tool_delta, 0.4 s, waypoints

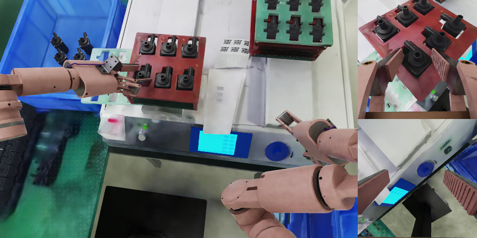R 239 620 157, 5 96 29, 62 19 -76, 81. L -140 573 323, 55 72 43, 62 -2 -78, 49. Camera 875, -7 94 33, 100 7 0

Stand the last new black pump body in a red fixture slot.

R500500500 L500499500500501499512
